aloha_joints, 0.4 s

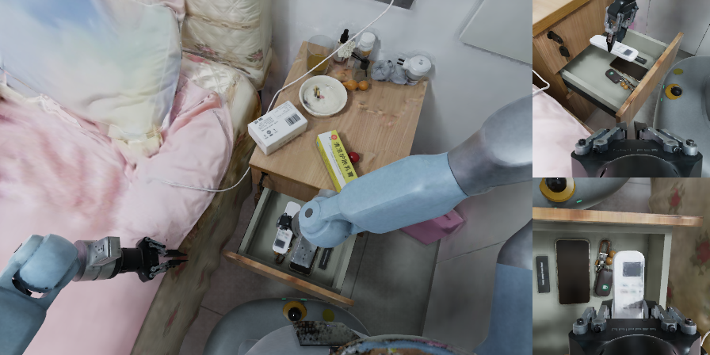R joints -132 -81 72 115 13 -25 -25, 346 29 -108, 20 19 -96, 29 92 25, 40. L joints 144 -22 -93 -123 -31 7 56, 243 279 -13, 17 -61 -78, -97 -26 -1, 12. Camera 122 79 807, 38 1 -93, 3 -100 0
[2.521, -0.392, -1.625, -2.142, -0.546, 0.130, 0.975, 0.12, -2.297, -1.408, 1.260, 2.000, 0.234, -0.433, -0.437, 0.39]

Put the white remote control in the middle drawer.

[2.536, -0.344, -1.564, -2.170, -0.527, 0.139, 0.899, 0.01, -2.445, -1.450, 1.265, 1.882, 0.193, -0.467, -0.428, 0.00]
